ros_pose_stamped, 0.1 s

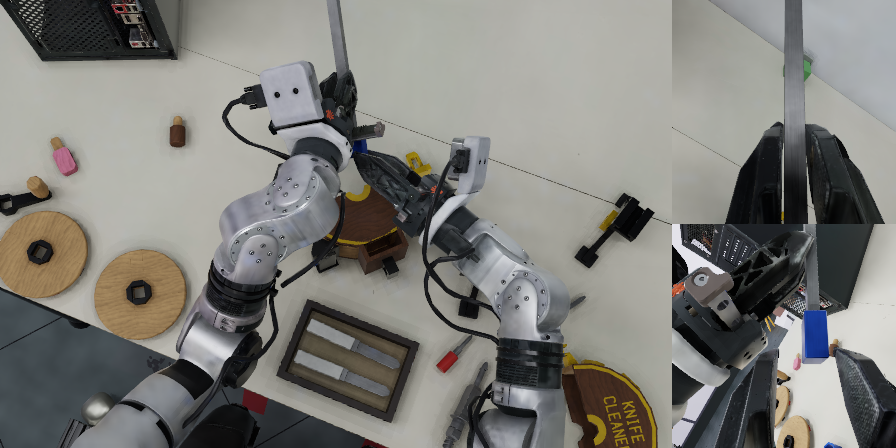R 403 43 206, 36 93 -7, 51 -26 -82, 29. L 466 100 229, 93 14 -33, 29 -83 47, 12. Camera 105 -38 942, 28 11 -95, 37 -93 0
right_pose: {position: {x: 0.4026, y: 0.0433, z: 0.2062}, orientation: {x: -0.726, y: -0.085, z: -0.321, w: 0.603}}
right_gripper: {position: 0.0291}
left_pose: {position: {x: 0.4662, y: 0.1004, z: 0.2285}, orientation: {x: 0.771, y: 0.267, z: 0.569, w: 0.107}}
left_gripper: {position: 0.0120}

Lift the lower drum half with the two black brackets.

right_pose: {position: {x: 0.4112, y: 0.0561, z: 0.2009}, orientation: {x: -0.730, y: -0.082, z: -0.322, w: 0.597}}
right_gripper: {position: 0.0286}
left_pose: {position: {x: 0.4662, y: 0.1004, z: 0.2285}, orientation: {x: 0.771, y: 0.266, z: 0.568, w: 0.107}}
left_gripper: {position: 0.0000}
